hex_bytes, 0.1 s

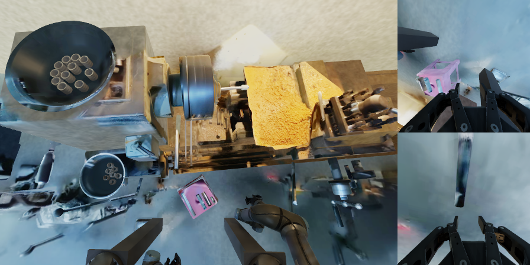R 421 1613 -126, -11 97 22, -96 -5 -29, 54. L -176 1224 -442, 2 95 31, -85 18 -49, 54. Camera 1646, -1 96 27, 100 1 0

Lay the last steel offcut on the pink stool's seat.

9247CD79E7D082185D630800800800800800800632
